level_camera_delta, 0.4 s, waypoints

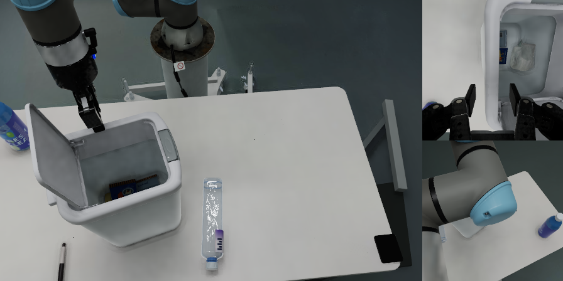R -225 620 374, 5 99 -16, 33 -17 -93, 48. Camera 979, 1 89 46, 100 -1 0

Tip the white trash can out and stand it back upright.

R507587486501500499500
